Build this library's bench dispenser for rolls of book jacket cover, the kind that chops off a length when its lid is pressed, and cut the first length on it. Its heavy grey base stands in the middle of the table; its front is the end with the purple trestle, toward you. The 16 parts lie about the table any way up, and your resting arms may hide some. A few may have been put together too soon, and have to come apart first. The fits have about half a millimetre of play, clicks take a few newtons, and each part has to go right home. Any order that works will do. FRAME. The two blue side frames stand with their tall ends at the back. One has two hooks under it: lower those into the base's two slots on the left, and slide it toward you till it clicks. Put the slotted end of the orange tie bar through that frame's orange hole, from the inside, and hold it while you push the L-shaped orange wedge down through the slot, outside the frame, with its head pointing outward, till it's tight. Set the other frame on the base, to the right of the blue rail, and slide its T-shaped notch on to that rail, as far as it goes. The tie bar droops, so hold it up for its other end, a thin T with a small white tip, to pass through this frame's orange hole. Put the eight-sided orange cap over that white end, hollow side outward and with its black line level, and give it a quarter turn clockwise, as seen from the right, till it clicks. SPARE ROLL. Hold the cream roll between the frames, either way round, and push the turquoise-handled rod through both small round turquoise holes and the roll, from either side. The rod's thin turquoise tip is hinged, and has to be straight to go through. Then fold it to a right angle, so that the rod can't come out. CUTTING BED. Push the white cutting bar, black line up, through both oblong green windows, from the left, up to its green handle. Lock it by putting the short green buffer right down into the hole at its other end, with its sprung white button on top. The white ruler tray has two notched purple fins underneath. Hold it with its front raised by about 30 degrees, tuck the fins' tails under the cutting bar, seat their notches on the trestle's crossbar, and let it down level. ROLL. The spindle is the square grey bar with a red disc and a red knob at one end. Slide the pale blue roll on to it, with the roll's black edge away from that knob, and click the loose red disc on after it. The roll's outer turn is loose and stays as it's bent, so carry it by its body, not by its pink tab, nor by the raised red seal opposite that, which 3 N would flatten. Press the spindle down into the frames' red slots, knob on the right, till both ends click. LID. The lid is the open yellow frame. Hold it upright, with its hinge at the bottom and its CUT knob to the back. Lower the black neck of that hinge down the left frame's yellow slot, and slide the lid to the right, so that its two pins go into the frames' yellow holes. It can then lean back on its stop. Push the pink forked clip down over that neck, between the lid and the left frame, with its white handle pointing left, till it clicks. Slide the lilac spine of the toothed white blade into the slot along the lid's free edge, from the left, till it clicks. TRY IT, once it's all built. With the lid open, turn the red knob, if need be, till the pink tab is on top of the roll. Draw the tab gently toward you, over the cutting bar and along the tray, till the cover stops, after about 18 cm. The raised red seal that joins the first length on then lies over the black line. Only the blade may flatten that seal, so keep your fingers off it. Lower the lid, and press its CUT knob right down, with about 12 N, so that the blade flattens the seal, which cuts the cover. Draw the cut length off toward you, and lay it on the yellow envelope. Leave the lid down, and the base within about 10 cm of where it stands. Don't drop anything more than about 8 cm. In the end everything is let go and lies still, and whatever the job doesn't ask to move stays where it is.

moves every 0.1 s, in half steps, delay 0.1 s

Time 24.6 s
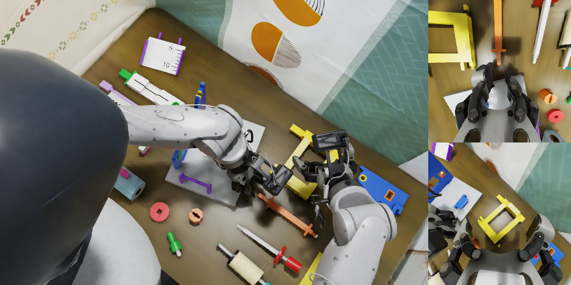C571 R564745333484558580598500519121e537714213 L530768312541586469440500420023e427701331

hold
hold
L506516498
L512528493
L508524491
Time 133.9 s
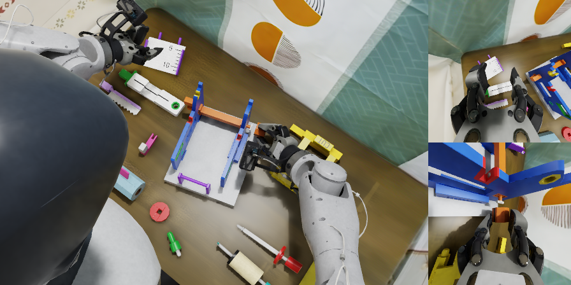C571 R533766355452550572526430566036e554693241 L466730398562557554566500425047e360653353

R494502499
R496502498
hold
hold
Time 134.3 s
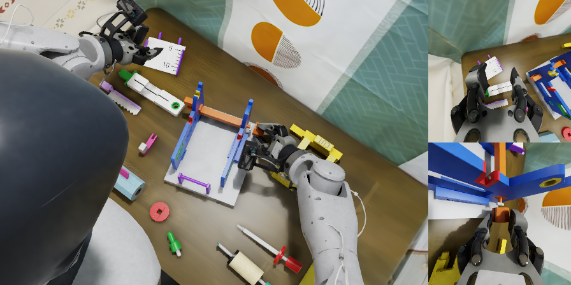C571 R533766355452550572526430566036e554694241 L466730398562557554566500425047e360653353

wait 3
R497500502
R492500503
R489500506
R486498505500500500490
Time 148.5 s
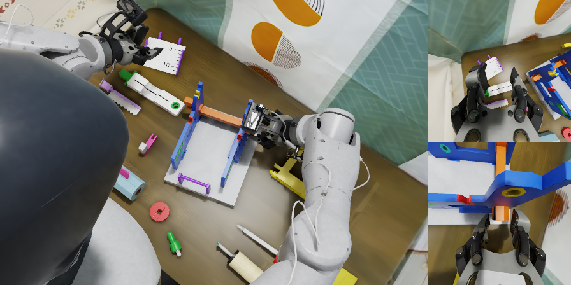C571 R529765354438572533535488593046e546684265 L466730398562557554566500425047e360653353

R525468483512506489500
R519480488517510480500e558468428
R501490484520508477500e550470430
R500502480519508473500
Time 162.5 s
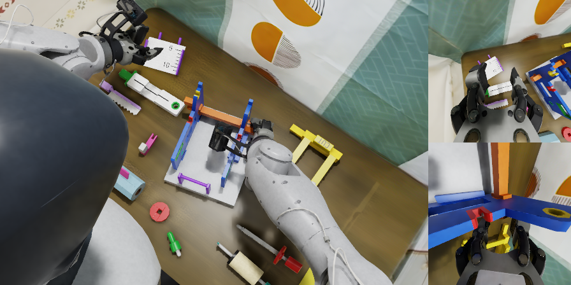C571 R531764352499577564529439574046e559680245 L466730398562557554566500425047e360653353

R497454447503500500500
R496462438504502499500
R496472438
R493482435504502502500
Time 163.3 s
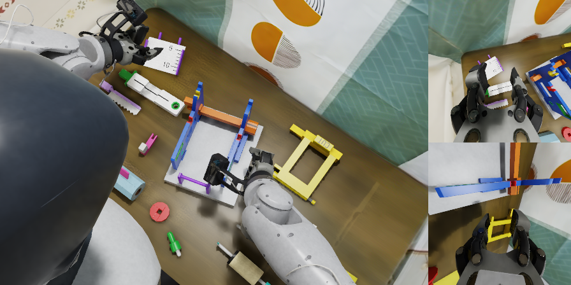C571 R529754329500573568532436569046e564676223 L466730398562557554566500425047e360653353

R497498462504502502487
R495502461501502502492
R496500468
R496500475
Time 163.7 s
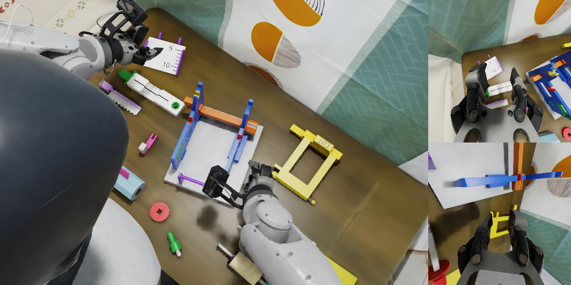C571 R529754322501572570534434567034e564675216 L466730398562557554566500425047e360653353

R497500480501500502500
R497500482
R495500484
R496498485503500500500
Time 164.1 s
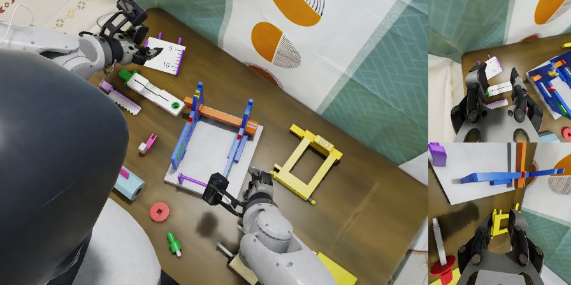C571 R529754319501572570534434567034e564674213 L466730398562557554566500425047e360653353

R496498485
R496502488
R496500495
hold
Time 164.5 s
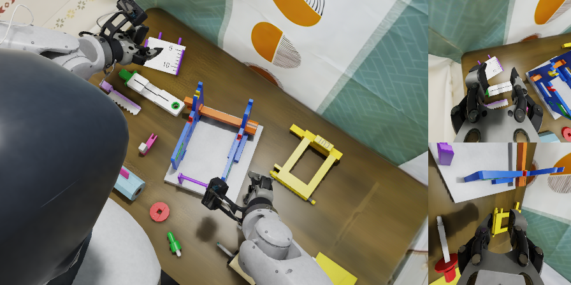C571 R528754317501571571534433566034e563675210 L466730398562557554566500425047e360653353

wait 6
Re490522483
Re479544466
R500502497e471554459
R501504494e466558458
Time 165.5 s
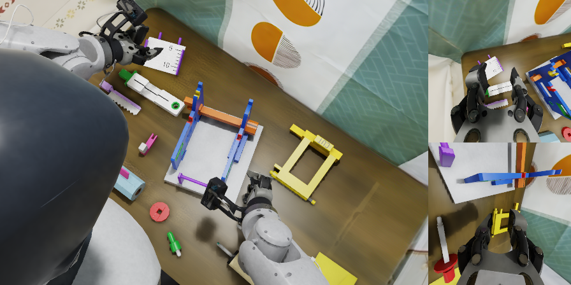C571 R528753318500570571534433566034e561680207 L466730398562557554566500425047e360653353

R501508492e461560459
R503510490e456562458
R506510488e446568455
R510508490e433580451
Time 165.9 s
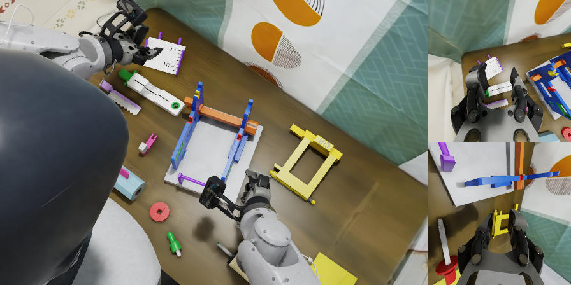C571 R527753318499570572534433566034e557687203 L466730398562557554566500425047e360653353

R513506490e419592446
R516508488e424580450
R521510484496506498500e432568453
R527512482496506498500
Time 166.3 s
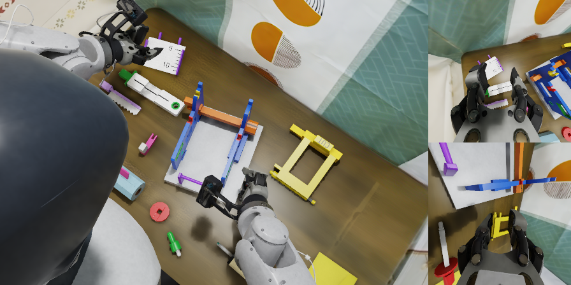C571 R524752319498569572533432566034e553692201 L466730398562557554566500425047e360653353

R530512480495508496500
R528512481495506496500e453542465
R521508484495502496500e455542467
R522510483496504498500
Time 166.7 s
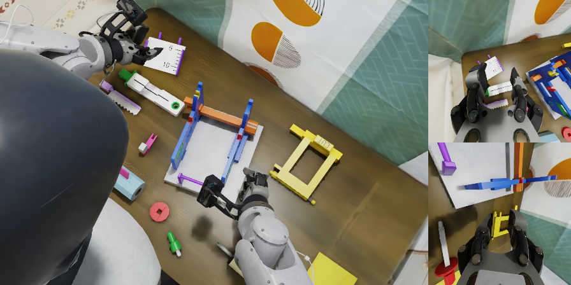C571 R525752319498569572534433566034e551695199 L466730398562557554566500425047e360653353

R526512481496506498500
R527512479495506496500
R521510484495504496500
R517504492
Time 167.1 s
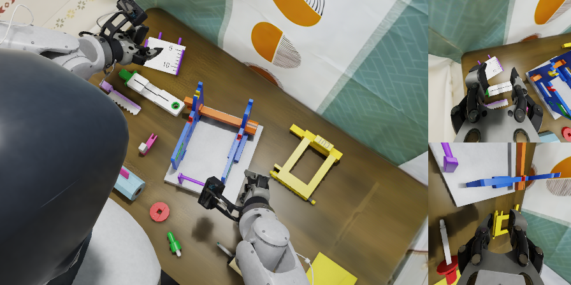C571 R526754317500571571534434567034e548697197 L466730398562557554566500425047e360653353

R513500498
R509500498
R504500499
hold
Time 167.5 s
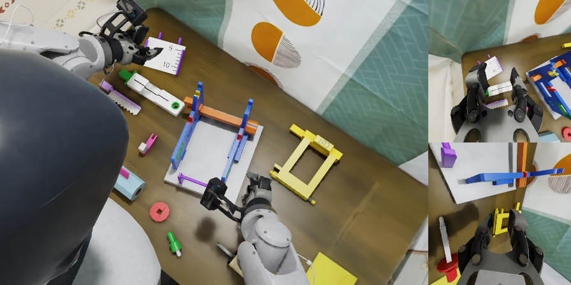C571 R528754317501571571535434566034e547698196 L466730398562557554566500425047e360653353

hold
Re480518490
Re458538484
Re445546484
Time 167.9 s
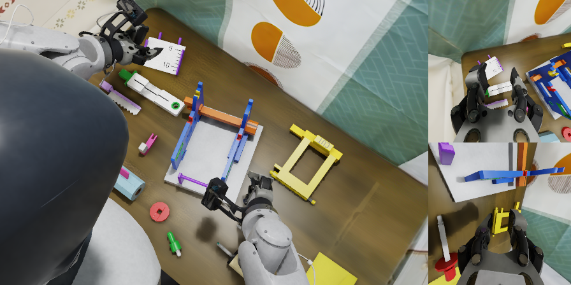C571 R528754317501571570534433567034e544701195 L466730398562557554566500425047e360653353

Re439548486
R503502498e432550486
R505502494e423552488
R507504492e417552490
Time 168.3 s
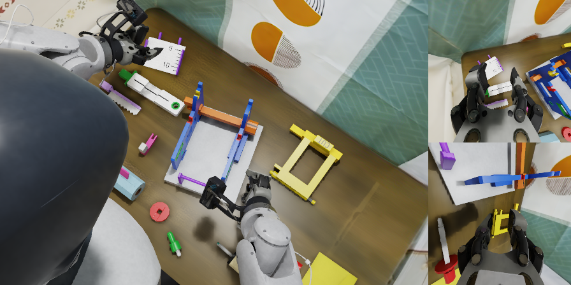C571 R527753318500570571534433566034e534709194 L466730398562557554566500425047e360653353

R507506492e412550494
R508506491e410546498
R509508488
R507508490
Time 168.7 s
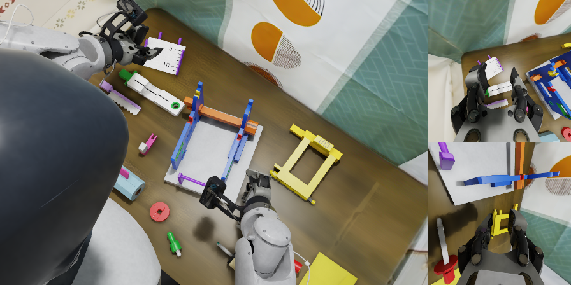C571 R527753318500570572535433565034e524715194 L466730398562557554566500425047e360653353

R507506492
R505504494
R504502495
hold
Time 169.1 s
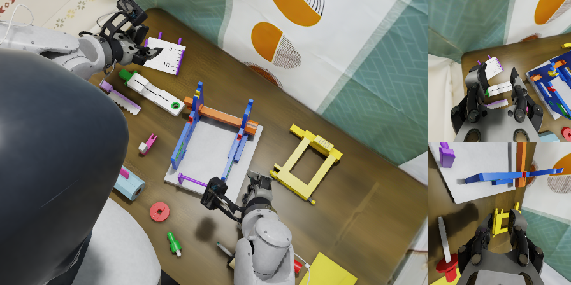C571 R528754317501571571535434566034e521716193 L466730398562557554566500425047e360653353

hold
hold
hold
hold
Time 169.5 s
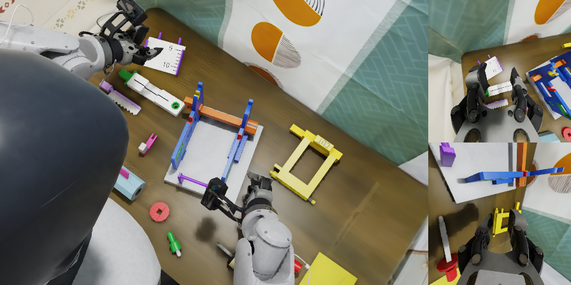C571 R528754317501571571535434566034e520716192 L466730398562557554566500425047e360653353

R498500471503502500500
R498502441506502501500
R498508421504502502500e521430412
R499510446e524444442
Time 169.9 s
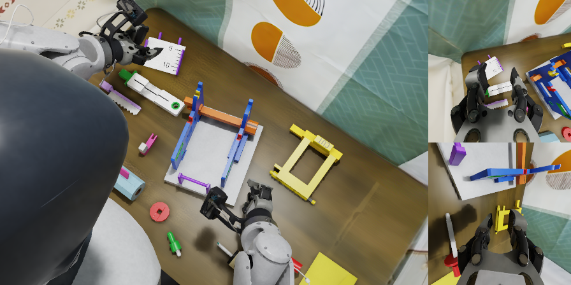C571 R528753308502567574537431562034e521710184 L466730398562557554566500425047e360653353

R499512446500502500500
R502506436506504501500
R500512420504504502500
R498512444
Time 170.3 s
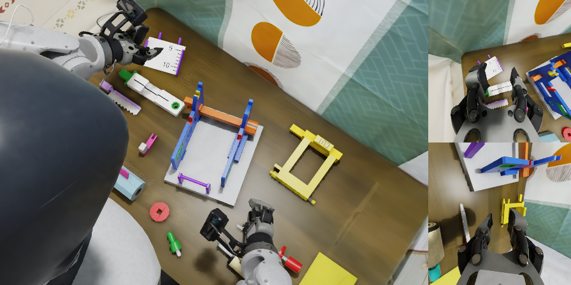C571 R528753299503564577539429558034e522700173 L466730398562557554566500425047e360653353

R499514443500502500500
R505510436506504501500
R502518420502504503500
R502516446
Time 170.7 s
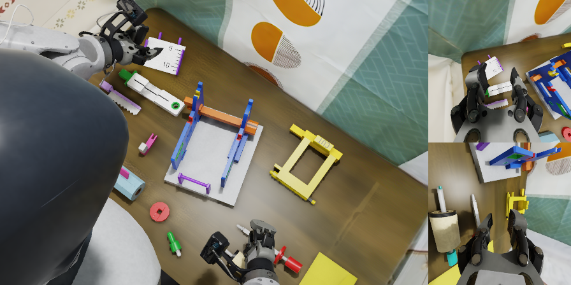C571 R529754285504561579541427554034e518687162 L466730398562557554566500425047e360653353

R505518446501502502500
R507514437506504501500
R508524418
R506518445498504501500
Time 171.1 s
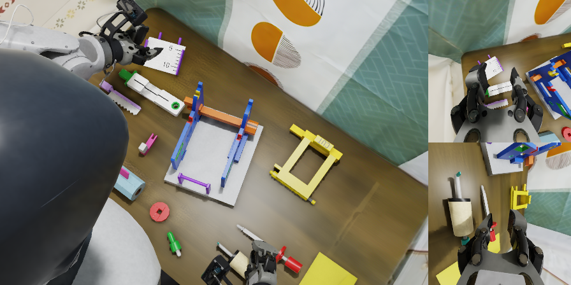C571 R530757274505559581542425551034e513678157 L466730398562557554566500425047e360653353

R510518447
R514520439
R516528425
R511520449e463490491
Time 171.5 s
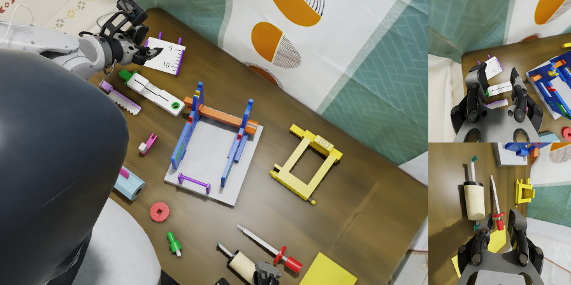C571 R532760263505558581543425551034e509672154 L466730398562557554566500425047e360653353

R515522454e462502493
R523522455
R525528451
R519524458
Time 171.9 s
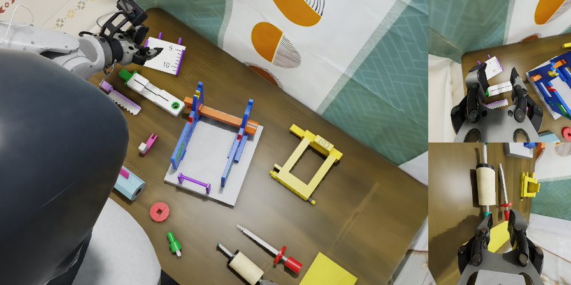C571 R535764254505559581543426551034e503671153 L466730398562557554566500425047e360653353

R511516472e474510499
R510512480e470516500
R515510484
R515512484
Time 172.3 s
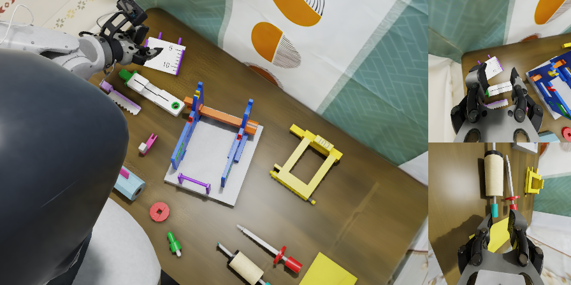C571 R536767249505559581543426552034e500672153 L466730398562557554566500425047e360653353

R510510487
R510510490e485514504
R510508490e482516503
R512508489
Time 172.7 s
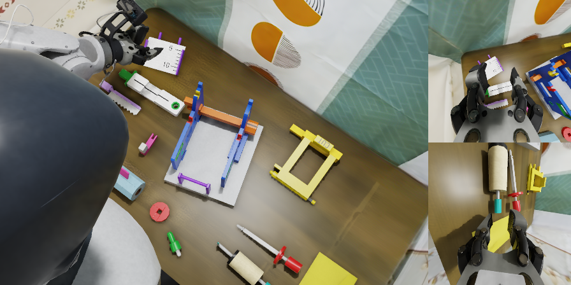C571 R538769247505559581543426552034e499673153 L466730398562557554566500425047e360653353

R509508488
R505506494
R503502498
hold
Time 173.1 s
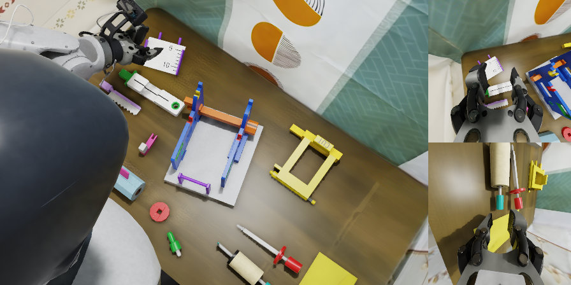C571 R539770245505559580543426551034e499675154 L466730398562557554566500425047e360653353

hold
R505510514503500500500
R505520524
R503516520
R502514519
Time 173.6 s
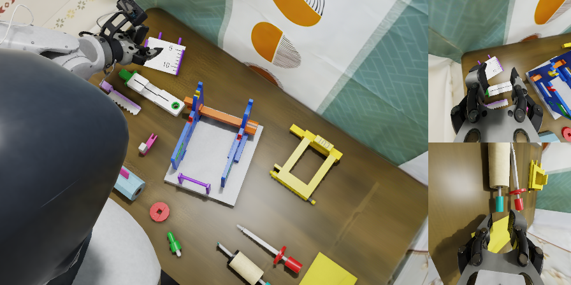C571 R540772248506558581543425550034e500678154 L466730398562557554566500425047e360653353

R502514516
R502512516
R500510513
R500510513
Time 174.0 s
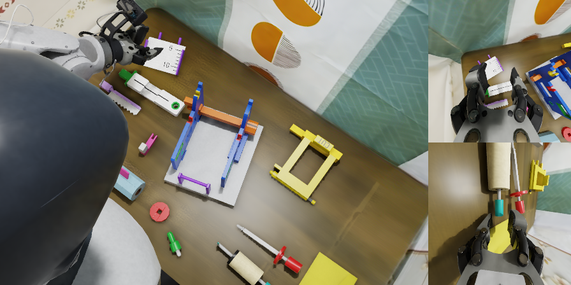C571 R540774251506558581543425550034e501681156 L466730398562557554566500425047e360653353

R500510513
R501510512
R500508507
R500506503500500500467
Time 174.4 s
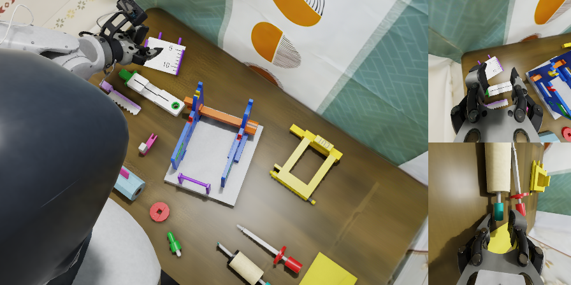C571 R540776254506558581543425550034e502683156 L466730398562557554566500425047e360653353

R498504501500500500467
R500502500500500500480
R500502500500500500483
R500502500500500500483
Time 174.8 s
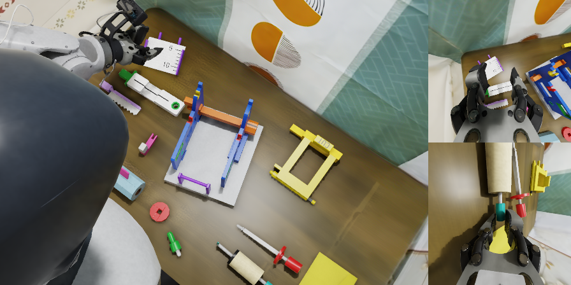C571 R540776254506558582543425550018e502683157 L466730398562557554566500425047e359655353

R500502500500500500483
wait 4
Le486524491
Le474550482
L496502501e473556478
L496504501
L490506503
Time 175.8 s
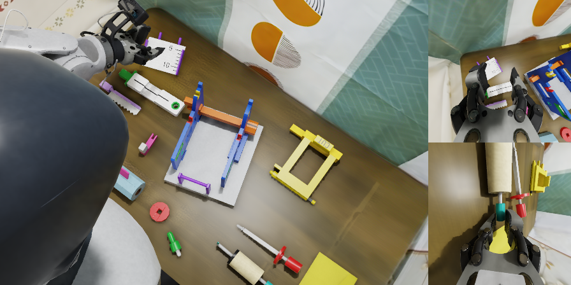C571 R540776254506558582543425550018e502683157 L468729398563556554566498425047e357660351

L488508504
L491504504
L492504503
L495500504
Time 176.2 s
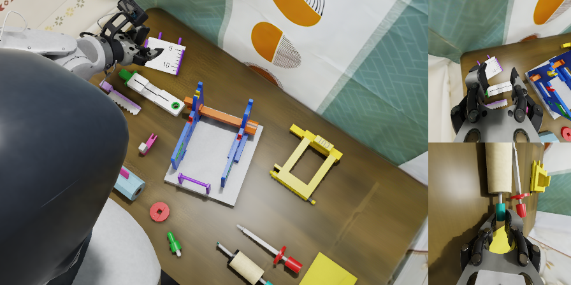C571 R540776254506558582543425550018e502683157 L466730398562557554566500425047e356661350

hold
hold
hold
hold
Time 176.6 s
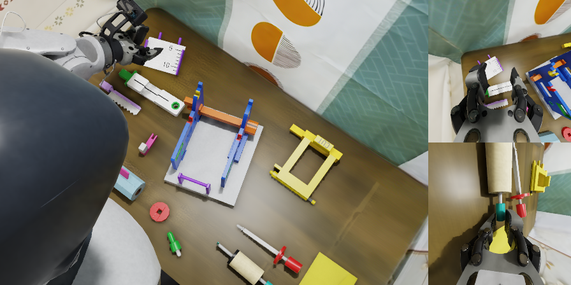C571 R540776254506558582543425550018e502683156 L466730398562557554566500425047e356661350

R500486500 L511492494492500506460
R499472498 L523482487484500512460
R496452515 L541464481476498515472
R493438530501498502490 L543462475472498519492
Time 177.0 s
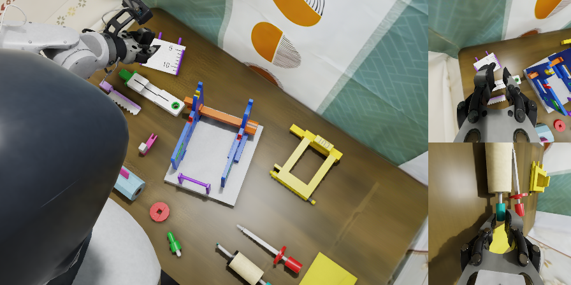C571 R540772254505559581543426551018e502681156 L469729396555569547567497426004e360660352

R486442551501494502490 L541464471476500515500
R483452563502492499490 L532472473481500514500
R481458564504492499490 L524480472482498513500
R478462567504490502490 L523482470481498512500
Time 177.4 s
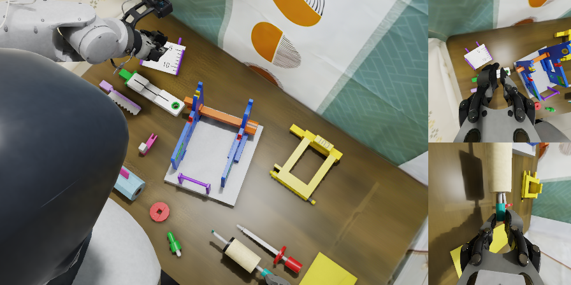C571 R537764264502560580541426554018e504680156 L475725389545582534568493427001e369657357

R478464570501490502490 L521486464480500513500
R480460576503490500490 L521486464481500514500
R478460574506490501490 L518488461482498513500
R478460574504490502490 L516490458482498513500
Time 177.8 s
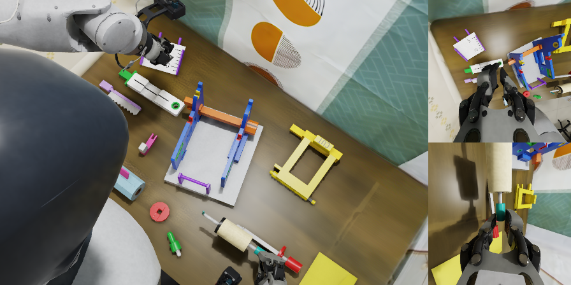C571 R532758276496560580539428557018e510685159 L478723381536591522570489430001e377655360

R477460573503490500490 L515494456481500514500
R477458575504490499490 L515494456481500514500
R477460575504490502490 L512496453479498516500
R478458574504490502490 L511498452479498516500
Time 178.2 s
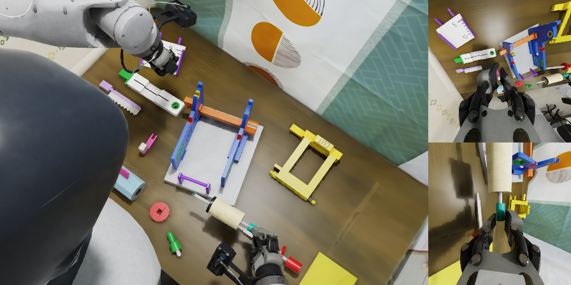C571 R528753290490561578536429560018e516693165 L480723372525597507572486432001e385653361

R478458574506490501490 L508500451480500513500
R477458575506490501490 L507502450480500513500
R478460574503490500490 L506502448481498514500
R480458573503492500490 L504504442479498516500e541482501
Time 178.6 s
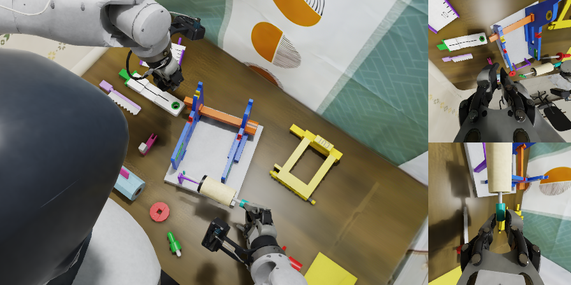C571 R524748303485562577532429563018e523702176 L481723361515599492574484435001e393651362

R478458574504492502490 L501506439479500516500e540480500
R478458574505490504490e546526568 L501508444482500516500
R484464562504492502490e552508559 L499510438482498516500
R491474544503494498490 L494514439482498513500
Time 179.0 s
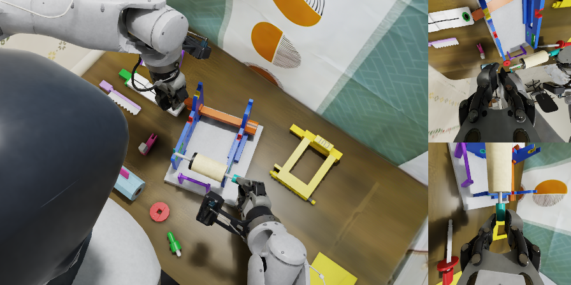C571 R520742316480561576530430564018e528709187 L481724349504597478577483438001e400649362

R488478534 L493514445484500512500e525488496
R489482528504496502490e531494527 L495512456487500510500e525478496
R490486517e539480515 L498504481495500506500
R501494504 L496504485496500505500
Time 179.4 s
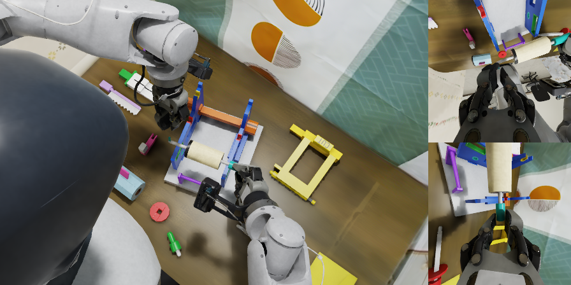C571 R518739321478560577529429564018e534709193 L480727340498595469578482440001e404648361

R498494501 L497506480495500504500
R497494502e525480503 L495506476494500505500e513482498
R497494502e530476503 L496506478494500505500e515476496
R500496500 L497504490
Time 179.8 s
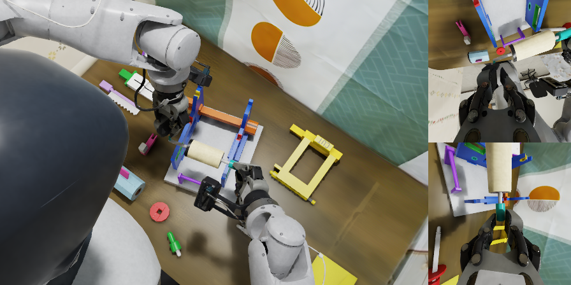C571 R518739321478560577528429564018e537706193 L480728335495593465579482441001e406647361

R498494501 L497504490498500504500
R498494501 L496504485
Re527478502 L498504484495500504500e512484496
Re529474505 L498504487e512478496
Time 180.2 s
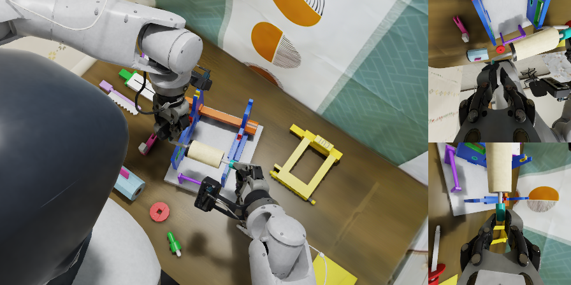C571 R518738321477559577529428563018e539704193 L479728332494592462579481442001e408645360

hold
hold
hold
hold
